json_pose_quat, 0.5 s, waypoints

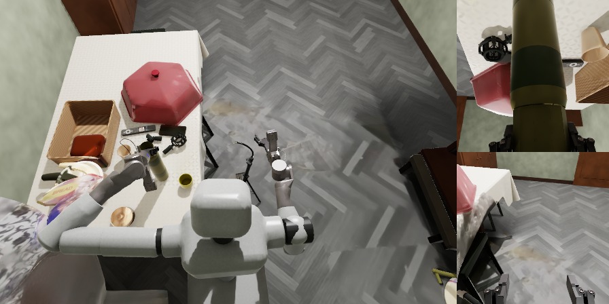R 570 -243 154, 95 13 -27, 14 -99 2, 70. L 441 317 293, 67 11 -73, -17 99 -1, 63. Camera -185 -5 1349, 49 -3 -87, -8 -100 0
{"right": {"position": [0.570, -0.243, 0.154], "rotation": [0.035, -0.796, -0.064, -0.601], "gripper": 0.070}, "left": {"position": [0.441, 0.317, 0.293], "rotation": [0.366, -0.081, 0.927, 0.025], "gripper": 0.063}}

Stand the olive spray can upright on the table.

{"left": {"position": [0.440, 0.313, 0.292], "rotation": [0.369, -0.076, 0.926, 0.026], "gripper": 0.023}}
